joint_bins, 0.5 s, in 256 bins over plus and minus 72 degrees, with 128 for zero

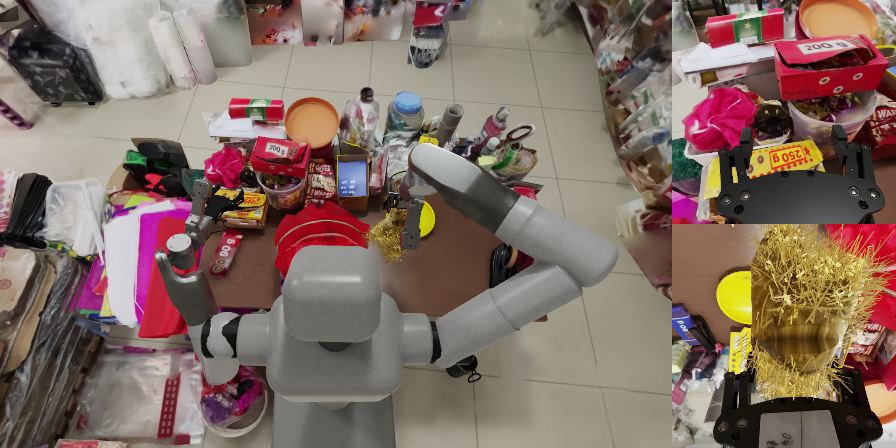R joints 153 42 -128 -111 24 -36 74, 357 -166 367, 22 0 -97, 0 100 0, 58. L joints 5 15 -30 -125 -5 48 -46, 464 330 267, 93 -26 -27, -27 -96 -1, 70. Camera -163 2 1239, 47 0 -88, 2 -100 1

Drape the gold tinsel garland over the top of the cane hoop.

126 114 135 129 134 139 125 63 128 128 128 128 128 128 128 255
